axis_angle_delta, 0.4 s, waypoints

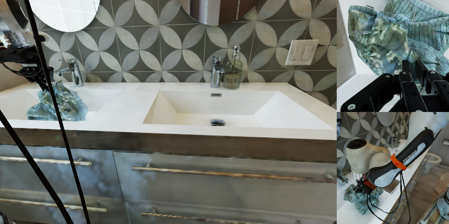R 418 426 68, 18 4 -98, -26 97 -1, 13. Camera 13 -294 264, 82 36 -44, 38 -92 -3

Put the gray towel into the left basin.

position: 0.8 0.7 -7.6; rotation: 0.52 -0.67 0.53 1.8; gripper: 0.0
